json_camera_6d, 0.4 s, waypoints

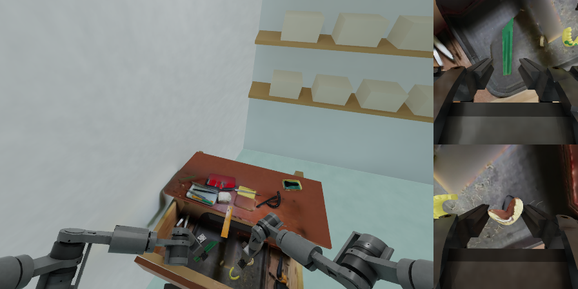R 158 575 941, 1 71 70, 76 -46 46, 57. L -81 505 904, 12 61 79, 66 54 -52, 45. Base. Camera 1084, -1 -71 -70
{"right": {"position": [0.158, 0.575, 0.941], "rotation": [-0.650, -0.532, 0.543, 0.760, -0.463, 0.457], "gripper": 0.057}, "left": {"position": [-0.081, 0.505, 0.904], "rotation": [0.740, -0.582, 0.338, 0.663, 0.543, -0.516], "gripper": 0.045}, "base": [0.000, 0.000, 0.000]}

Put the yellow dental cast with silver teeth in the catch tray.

{"right": {"position": [0.158, 0.575, 0.941], "rotation": [-0.652, -0.531, 0.542, 0.759, -0.463, 0.458], "gripper": 0.074}, "left": {"position": [-0.081, 0.505, 0.904], "rotation": [0.740, -0.582, 0.338, 0.663, 0.543, -0.516], "gripper": 0.046}, "base": [0.000, 0.000, 0.000]}
